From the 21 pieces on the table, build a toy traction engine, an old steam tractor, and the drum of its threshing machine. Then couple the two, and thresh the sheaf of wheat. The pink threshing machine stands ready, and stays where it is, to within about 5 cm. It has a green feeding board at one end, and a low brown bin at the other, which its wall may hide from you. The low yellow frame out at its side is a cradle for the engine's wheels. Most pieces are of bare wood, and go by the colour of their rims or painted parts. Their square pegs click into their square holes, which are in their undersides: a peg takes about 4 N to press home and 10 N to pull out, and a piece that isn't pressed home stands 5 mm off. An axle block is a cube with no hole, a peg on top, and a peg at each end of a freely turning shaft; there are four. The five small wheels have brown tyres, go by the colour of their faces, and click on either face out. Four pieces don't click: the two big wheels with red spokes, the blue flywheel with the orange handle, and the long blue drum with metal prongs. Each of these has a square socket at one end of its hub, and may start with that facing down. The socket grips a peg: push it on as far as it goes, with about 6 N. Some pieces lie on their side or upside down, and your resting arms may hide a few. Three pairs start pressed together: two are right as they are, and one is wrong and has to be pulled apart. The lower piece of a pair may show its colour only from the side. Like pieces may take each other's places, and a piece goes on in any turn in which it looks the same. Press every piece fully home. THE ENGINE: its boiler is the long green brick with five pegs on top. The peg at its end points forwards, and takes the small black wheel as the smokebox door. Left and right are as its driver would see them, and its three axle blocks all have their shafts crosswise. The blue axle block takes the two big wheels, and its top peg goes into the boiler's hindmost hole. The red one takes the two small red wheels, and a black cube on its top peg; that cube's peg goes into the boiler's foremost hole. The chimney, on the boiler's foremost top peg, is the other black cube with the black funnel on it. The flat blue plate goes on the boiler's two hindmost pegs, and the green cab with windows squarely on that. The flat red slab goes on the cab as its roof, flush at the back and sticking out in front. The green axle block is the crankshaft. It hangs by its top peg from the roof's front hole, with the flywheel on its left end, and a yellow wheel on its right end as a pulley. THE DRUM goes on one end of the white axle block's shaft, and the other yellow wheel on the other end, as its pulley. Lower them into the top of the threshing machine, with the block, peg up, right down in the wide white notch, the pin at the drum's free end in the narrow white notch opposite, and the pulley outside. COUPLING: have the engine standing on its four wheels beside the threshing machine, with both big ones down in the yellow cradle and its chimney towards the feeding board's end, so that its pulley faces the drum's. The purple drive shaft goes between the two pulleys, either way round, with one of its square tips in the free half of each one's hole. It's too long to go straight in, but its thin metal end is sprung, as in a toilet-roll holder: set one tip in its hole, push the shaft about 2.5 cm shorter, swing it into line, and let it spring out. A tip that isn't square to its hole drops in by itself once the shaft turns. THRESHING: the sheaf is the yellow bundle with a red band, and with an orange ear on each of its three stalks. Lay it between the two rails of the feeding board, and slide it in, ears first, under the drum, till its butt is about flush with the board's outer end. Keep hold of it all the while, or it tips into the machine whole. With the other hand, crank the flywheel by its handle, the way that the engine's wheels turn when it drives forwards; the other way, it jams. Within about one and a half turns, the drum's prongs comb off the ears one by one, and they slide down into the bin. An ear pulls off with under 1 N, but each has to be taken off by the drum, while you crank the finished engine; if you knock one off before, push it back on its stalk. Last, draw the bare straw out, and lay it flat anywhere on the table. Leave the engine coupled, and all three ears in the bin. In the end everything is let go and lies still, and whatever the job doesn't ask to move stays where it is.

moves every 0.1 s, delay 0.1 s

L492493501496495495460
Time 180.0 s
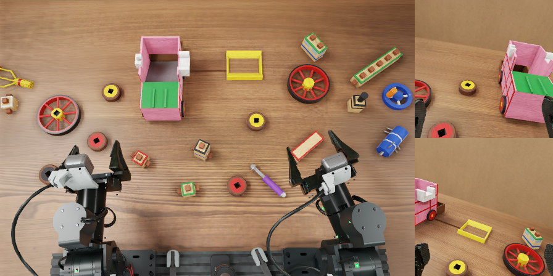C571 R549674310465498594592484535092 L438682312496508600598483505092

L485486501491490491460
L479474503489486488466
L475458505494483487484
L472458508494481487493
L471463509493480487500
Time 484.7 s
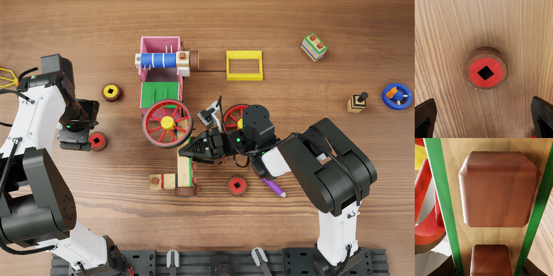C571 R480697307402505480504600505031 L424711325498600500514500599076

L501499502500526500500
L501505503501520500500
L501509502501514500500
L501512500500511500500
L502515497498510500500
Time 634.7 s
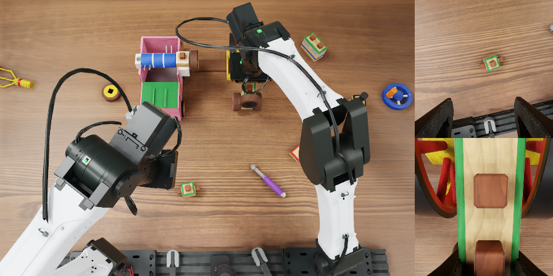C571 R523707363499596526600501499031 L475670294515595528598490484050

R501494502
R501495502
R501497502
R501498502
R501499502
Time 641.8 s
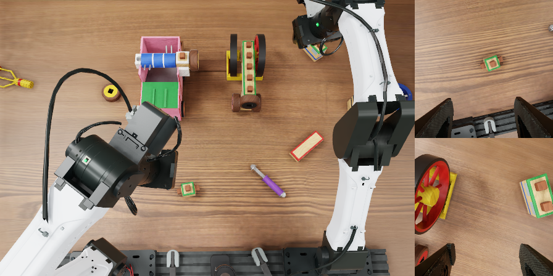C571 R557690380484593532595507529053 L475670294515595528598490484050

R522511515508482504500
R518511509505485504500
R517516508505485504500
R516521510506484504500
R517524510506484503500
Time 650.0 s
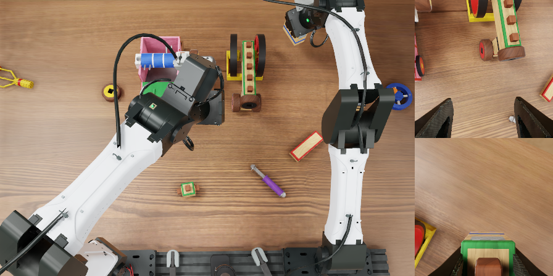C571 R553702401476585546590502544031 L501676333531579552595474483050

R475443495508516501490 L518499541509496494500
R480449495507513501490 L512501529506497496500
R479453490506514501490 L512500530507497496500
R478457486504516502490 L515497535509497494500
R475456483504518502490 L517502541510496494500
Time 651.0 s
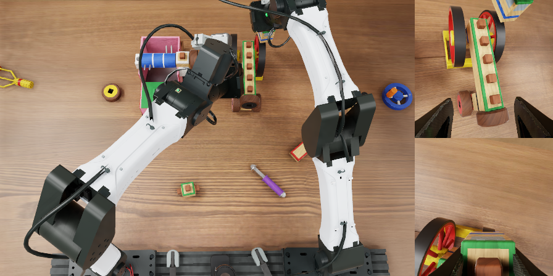C571 R531690394487585551598504517031 L513680352538566564592464482050

R492477482503513500490 L499490509504498499500
R499482486504512499490 L499491508503498499500
R502485488504510499490 L498493506
R500483491505509499490 L499496505
R500481492505507499490 L499500503
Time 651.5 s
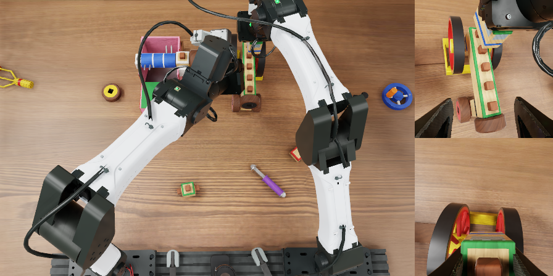C571 R525692388493587548600504506031 L513678354538564567591464482050

R499482492504506499490
R499485492504505499490
R498487491504505499490
R497489490503505499490
R497489490502504499490
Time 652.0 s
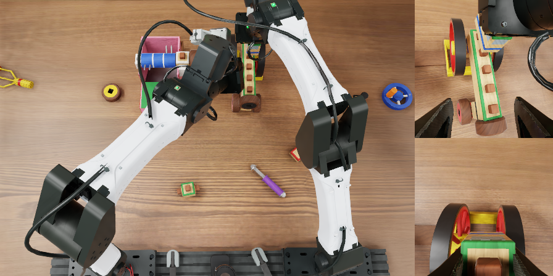C571 R525692387496587550600503501031 L513678355538564567592464483050

R497489491502503500490
R497489492
R498489492
R498489492
R498489492
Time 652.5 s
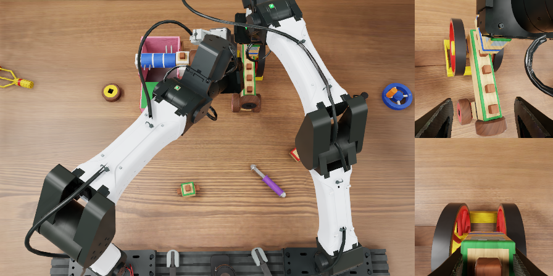C571 R525692386498587550600503499031 L513678355538564567592464483050

R498489495
R500490498
R503489501
R503490502
R503492502
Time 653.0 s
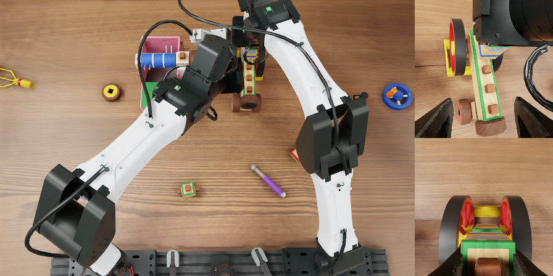C571 R523691384497587550600503499031 L513678355538564567592464483050

R503494502
R502496502
R501499502
R501500502
hold
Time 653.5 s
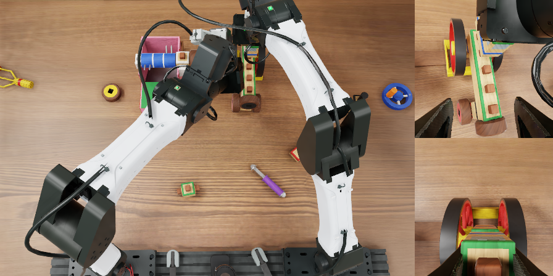C571 R524690384498586551600503499031 L513678355538564567592464483050

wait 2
R500500501
R498500500501499499490
R498501500
R499503499
R499505497
R499506496
R499505496
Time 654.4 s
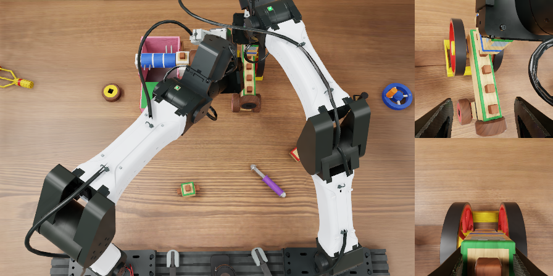C571 R524690385498585553600503498031 L513678355538564567592464483050

R499504497
R499504497
R499504497
R499505496
R499505496
R499505496
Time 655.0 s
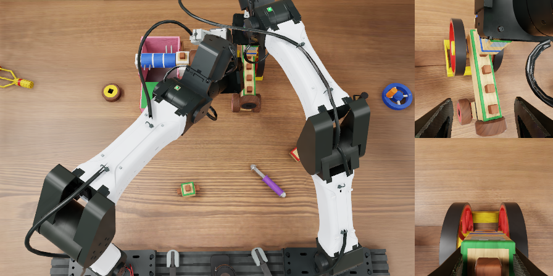C571 R524690385498585553600503498031 L513678355538564567592464483050

R499504496
R499503496
R499502497
R499500498
R498499498
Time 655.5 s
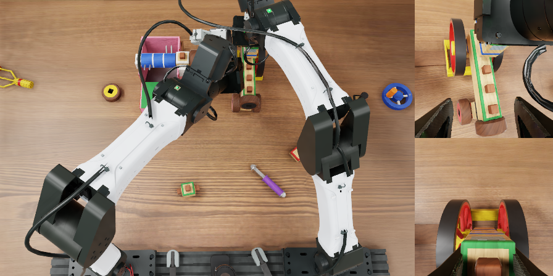C571 R524691385499586552600503498031 L513678355538564567592464483050

R498500499
hold
hold
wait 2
R500501499
R499501498
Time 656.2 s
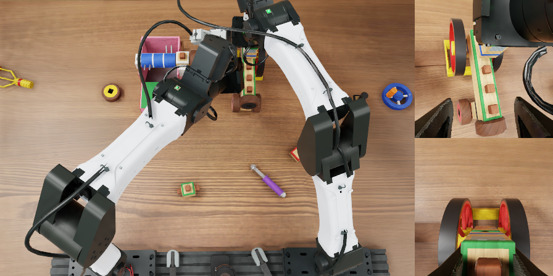C571 R524691384498585552600502499031 L513678355538564567592464483050

R499501498
R499500499
R500500500
hold
R500501500
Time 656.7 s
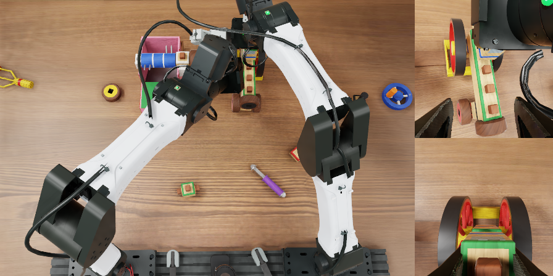C571 R523692384498586552600502499031 L513678355538564567592464483050

hold
hold
R500501499
hold
R500502499
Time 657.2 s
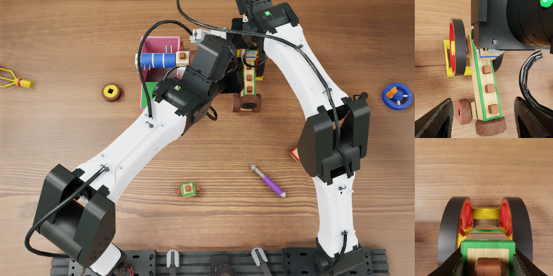C571 R523692384498585552600502499031 L513678355538564567592464483050

hold
R500502500
R500503500
R500503500
R500504500
R500504500
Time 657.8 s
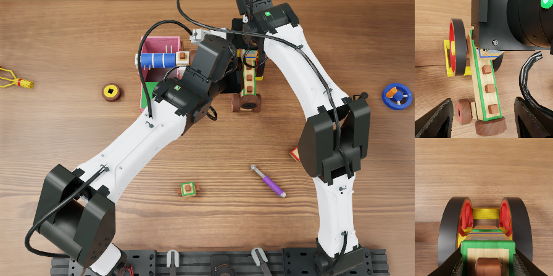C571 R523692384498585552600502499031 L513678355538564567592464483050

R500504499
R500504499
R500503499
R500502499
R500502499
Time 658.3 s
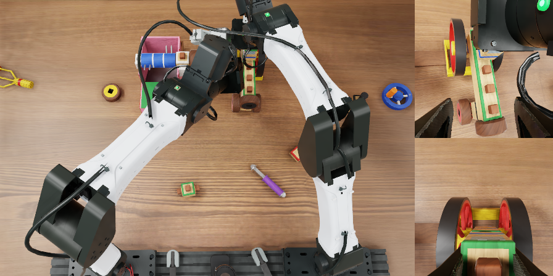C571 R523693384499585552600502499031 L513678355538564567592464483050

R500502499
R500502499
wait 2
R500516496496500500490
R501530493493500499490
R502543490490499498490
R502542489489499498490
R503555484485499497490
R503568479481499496490
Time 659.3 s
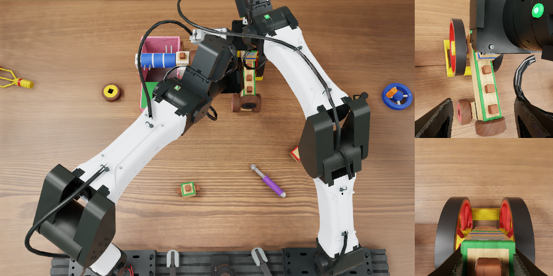C571 R523694384499585553600502499031 L513678355538564567592464483050

R504575477479499496490
R504573477480499496490
R504572478480499496490
R504571478480499496490
R504570478480498496490
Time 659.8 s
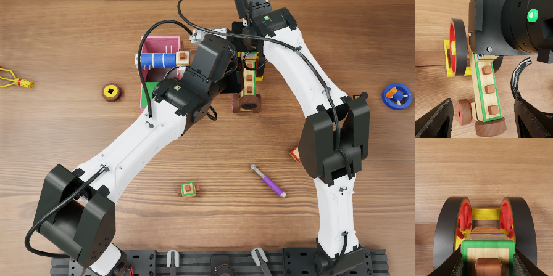C571 R524695384499585553600502499031 L513678355538564567592464483050

R504569478480498496490
R504570478480499496490
R504569478480498496490
R504570478480498496490
R504569478480498496490
R504569478480498496490
R504569478480498496490
R504569478480498496490
R504570478480498496490
R500500500500500500490
hold
R500504499
R500505497
R500505497498500500523
R500505497498500500523
R500505497498500500519
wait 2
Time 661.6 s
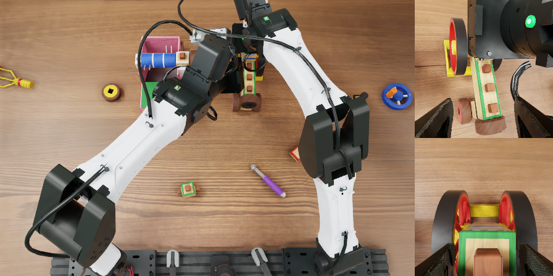C571 R524696383499586551600502499053 L513678355538564567592464483050

hold
R499493498
R499484496
R499475496
R497464500504500502500
R502449502505500502500
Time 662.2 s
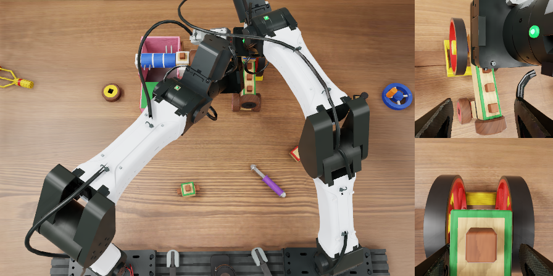C571 R525696379501589546600500499053 L513678355538564567592464483050

R509439501505501501500
R522446503504501501500
R534461504502501500500
R545475503499501498500
R536481505
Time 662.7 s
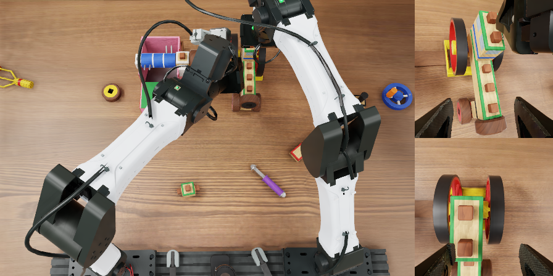C571 R530682376502590543600499498053 L513678355538564567592464483050

R534485505500500499500
R536489500497500499500
R541490500497500498500
R534493504
R534499502497500499500
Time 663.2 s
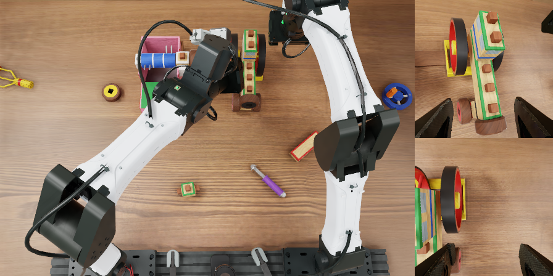C571 R546680374505593536600496496053 L513678355538564567592464483050

R536502497495499499500
R543503496494500499500
R535503500496500499500
R534505498496500500500
R534508497496499500500
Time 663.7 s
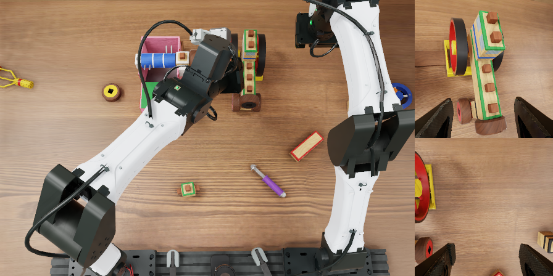C571 R560681371508596528600494495053 L513678355538564567592464483050

R540513492493499500500
R534512492493500500500
R533512490493499501500
R533516488493499502500
R537521484491499502500
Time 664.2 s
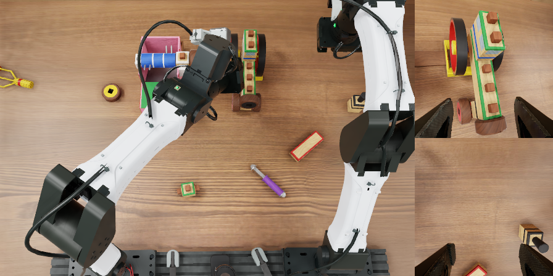C571 R572684367507598520600494495053 L513678355538564567592464483050

R530514488494500502500
R529512488496500502500
R529515485495499503500
R534517482494500503500
R528509489498500502500
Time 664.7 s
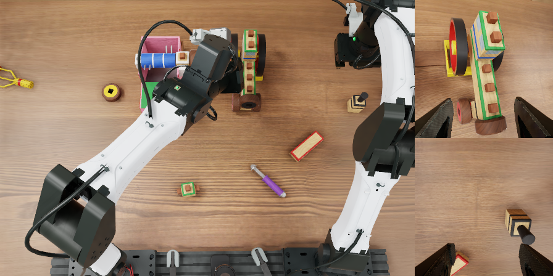C571 R584692360504600508600496494053 L513678355538564567592464483050

R525511489499500502500
R524515486499499503500
R525518482497499504500
R523514486498500503500
R516514492
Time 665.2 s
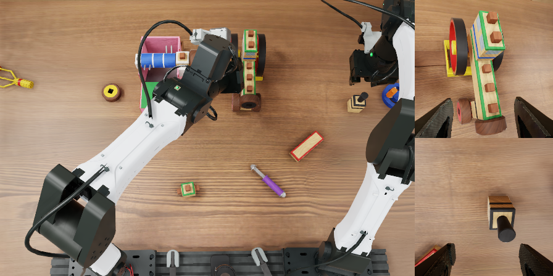C571 R594701353501600500600499493053 L513678355538564567592464483050

R510514496502499502500
R507514495
R508511496
R508507497501500501500
R507504498
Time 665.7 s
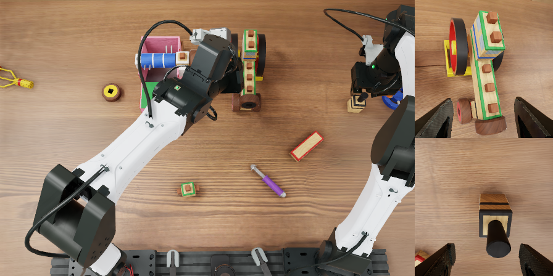C571 R596708350499600499600501494053 L513678355538564567592464483050

R508504499
R508505499
R508504499
R508504499
R507502499
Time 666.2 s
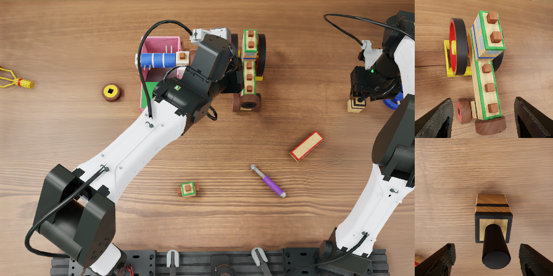C571 R597712349498600498600501494053 L513678355538564567592464483050

R506498501
R506496502
R506495502
R506495502
R506495502
R505496502
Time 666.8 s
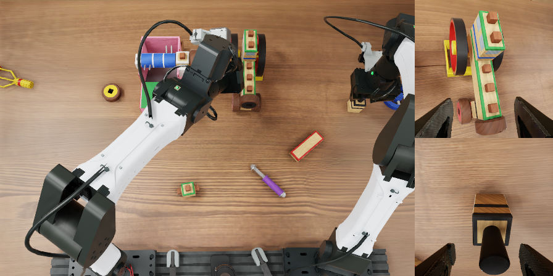C571 R597712348498600499600502494053 L513678355538564567592464483050

R503498501
hold
hold
hold
R499510502
R498518503
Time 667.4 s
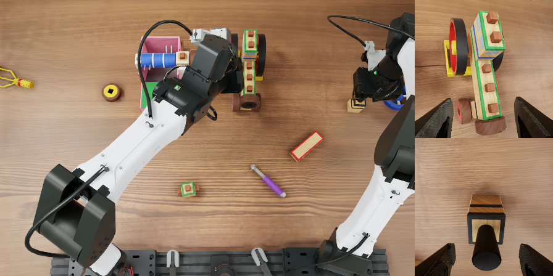C571 R598712349498600501600502494053 L513678355538564567592464483050

R497518500
R496520498498501501500
R495522500
R495522499497501502500
R495522498497501502500
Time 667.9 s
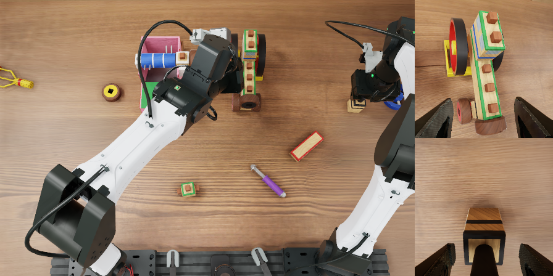C571 R599716351499600504600501494053 L513678355538564567592464483050

R495524497496501502500
R495525495495501502500
R495524496495501501500
R495526495495501501500
R496527495495501501500
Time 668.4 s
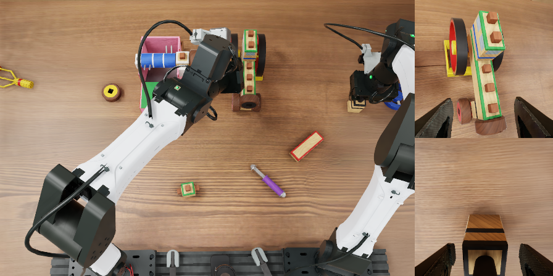C571 R599718351499600506600501494053 L513678355538564567592464483050

R496528494494501502500
R496525494494501502500
R495524494494501502500
R495522494494501502500
R495521495494501501500
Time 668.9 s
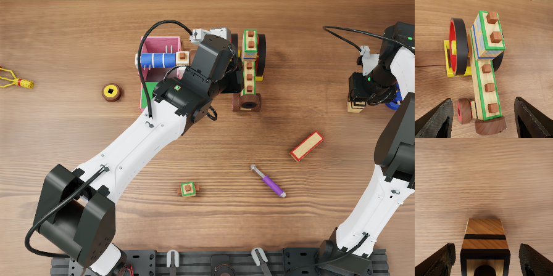C571 R598720351499600506600501494053 L513678355538564567592464483050

R495521495494501501500
R496521494494501502500
R497517495495501501500
R498509497
R499502499
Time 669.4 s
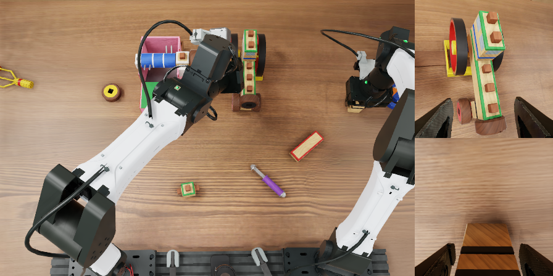C571 R598724350498600502600503493053 L513678355538564567592464483050

hold
R499501500500500500460
R499501500500500500460
R499501500500500500468
R499500500500499500470
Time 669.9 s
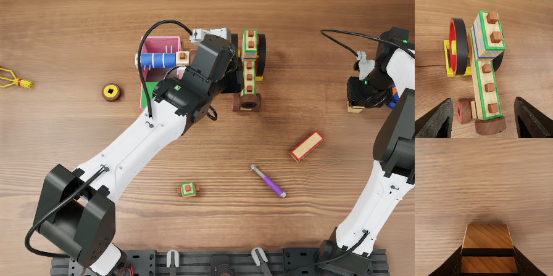C571 R598725350498600502600503492030 L513678355538564567592464483050

R499501500500499500470
R499501500500499500470
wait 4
R499492499 L486495500
R499483499499500500490 L472490500
R500482500 L472490499
R495470507 L472486493
